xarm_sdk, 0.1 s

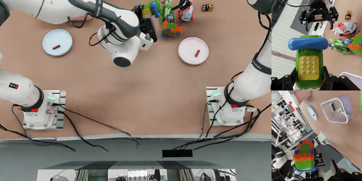R 456 -195 265, -41 89 -20, -46 -39 -79, 89. L 386 -61 273, 91 -29 -29, -39 -34 -86, 61. Camera -242 -14 1030, 28 0 -96, -2 -100 -1
right.set_servo_cartesian([456.4, -195.4, 265.3, -104.2, 35.1, 16.6])
right.set_gripper_position(846)
left.set_servo_cartesian([386.3, -61.4, 272.8, -108.9, -25.2, -99.5])
left.set_gripper_position(582)

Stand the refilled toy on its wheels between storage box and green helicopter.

right.set_servo_cartesian([438.6, -204.9, 250.3, -122.8, 41.9, -8.0])
right.set_gripper_position(745)
left.set_servo_cartesian([422.8, -66.0, 251.1, -121.2, -32.2, -82.5])
left.set_gripper_position(195)
